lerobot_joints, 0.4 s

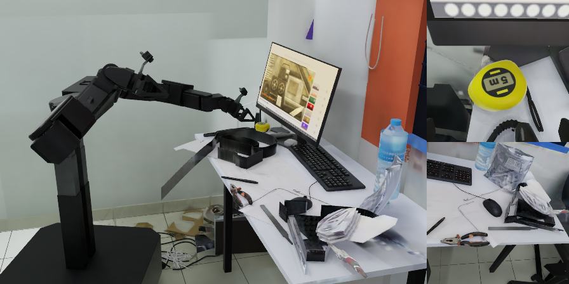R joints -103 74 62 -141 -67 -45 81, 348 -289 362, 94 2 -35, 14 -94 31, 99. L joints 64 -53 -69 91 72 60 -33, 592 429 80, 77 38 -51, 43 -90 -2, 92. Camera 660 -1700 725, -10 93 -34, 99 11 0
{"right_j1.pos": -103.5, "right_j2.pos": 73.6, "right_j3.pos": 62.3, "right_j4.pos": -141.1, "right_j5.pos": -67.3, "right_j6.pos": -44.9, "right_j7.pos": 80.7, "right_grip.pos": 99, "left_j1.pos": 64.0, "left_j2.pos": -52.5, "left_j3.pos": -68.6, "left_j4.pos": 90.7, "left_j5.pos": 71.8, "left_j6.pos": 60.2, "left_j7.pos": -33.5, "left_grip.pos": 92}

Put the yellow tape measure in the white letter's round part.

{"right_j1.pos": -103.5, "right_j2.pos": 73.6, "right_j3.pos": 62.3, "right_j4.pos": -141.1, "right_j5.pos": -67.3, "right_j6.pos": -44.9, "right_j7.pos": 80.7, "right_grip.pos": 99, "left_j1.pos": 63.5, "left_j2.pos": -50.8, "left_j3.pos": -67.7, "left_j4.pos": 87.1, "left_j5.pos": 72.8, "left_j6.pos": 58.9, "left_j7.pos": -32.4, "left_grip.pos": 92}
